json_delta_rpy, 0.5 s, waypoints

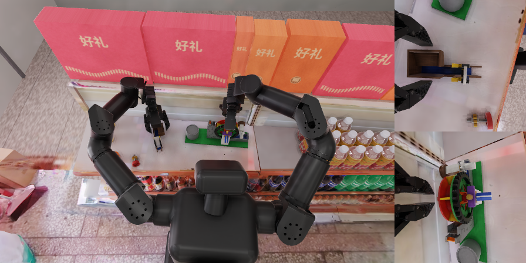R 525 -69 154, 33 -3 -94, 7 100 -1, 17. L 469 293 46, -10 -4 -99, -31 95 -1, 75. Camera -167 46 1088, 53 3 -85, 8 -100 1

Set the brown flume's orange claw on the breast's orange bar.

{"right": {"position": {"x": 0.1, "y": 0.2, "z": 0.3}, "rotation": {"roll": 0.0, "pitch": -0.2, "yaw": 0.0}, "grip": 0.18}, "left": {"position": {"x": 0.1, "y": 1.1, "z": -1.6}, "rotation": {"roll": 0.6, "pitch": 0.0, "yaw": 0.5}, "grip": 0.45}}
